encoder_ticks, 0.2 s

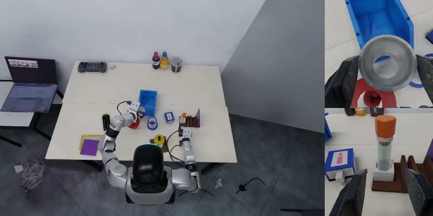R joints -2 -24 2 -14 25 16 -7, 347 -200 69, 98 2 -22, 2 -100 -1, 45. L joints -64 40 -22 6 -75 70 25, 407 84 145, 69 -31 -66, -41 -91 0, 63. Camera -102 -35 1129, 48 -2 -88, 0 -100 2
2028,1772,2073,1888,2330,2229,1964,45,1319,2499,1793,2111,1192,2843,2330,63

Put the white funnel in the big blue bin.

2028,1772,2073,1888,2330,2229,1964,46,1291,2406,1803,2193,1197,2807,2466,23
